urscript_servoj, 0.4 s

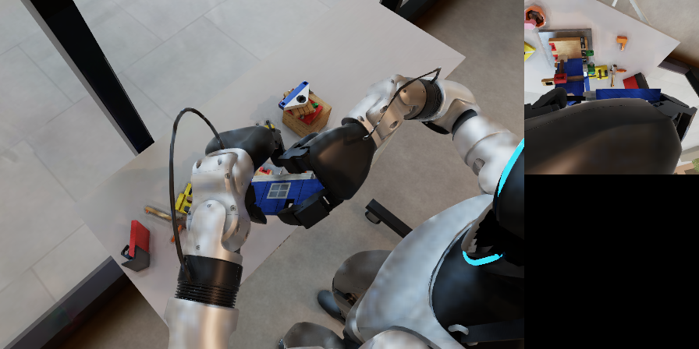R joints -55 -49 33 -26 -36 -36 16, 223 21 253, 37 33 -87, -42 89 16, 91, tips -24 30 129, -30 134 124, -51 43 53. L joints -88 63 -70 -11 -27 11 -37, 251 42 257, -52 -12 -85, 44 -89 -15, 88, tips 23 25 127, 23 122 127, 47 33 51. Camera 134 191 719, 28 -30 -91, -73 -68 0
servoj([-0.9572, -0.8481, 0.5704, -0.4611, -0.6317, -0.6220, 0.2784]) # right
rq_move(22) # right
set_thumb([-0.024, 0.030, 0.129]) # right
set_index([-0.030, 0.134, 0.124]) # right
set_middle([-0.051, 0.043, 0.053]) # right
servoj([-1.5430, 1.0962, -1.2179, -0.1910, -0.4769, 0.1857, -0.6438]) # left
rq_move(26) # left
set_thumb([0.023, 0.025, 0.127]) # left
set_index([0.023, 0.122, 0.127]) # left
set_middle([0.047, 0.033, 0.051]) # left

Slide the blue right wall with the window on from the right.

servoj([-0.9363, -0.8870, 0.5480, -0.4733, -0.5977, -0.6168, 0.2810]) # right
rq_move(89) # right
set_thumb([-0.025, 0.029, 0.129]) # right
servoj([-1.5167, 1.0497, -1.2232, 0.0568, -0.2966, 0.0180, -0.5360]) # left
rq_move(100) # left
set_thumb([0.023, 0.028, 0.127]) # left
set_index([0.023, 0.121, 0.127]) # left
